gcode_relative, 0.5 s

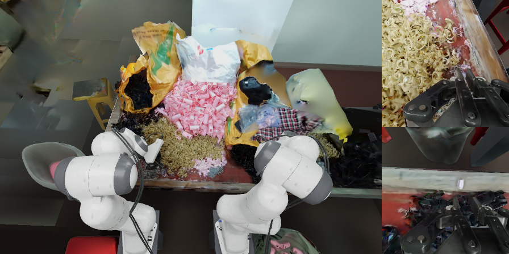R 243 -504 77, -30 0 -95, 2 100 0, 27. L 314 151 93, -15 -49 -86, -93 37 -5, 12. Camera -143 2 1241, 54 -2 -84, -1 -100 2

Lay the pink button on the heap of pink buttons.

T1 G91 G1 X-26.4 Y-2.0 Z-14.7 A-0.2 B-10.3 C-7.3 S27.2
T2 G91 G1 X6.3 Y-124.8 Z4.9 A3.2 B-0.4 C-19.5 S12.5
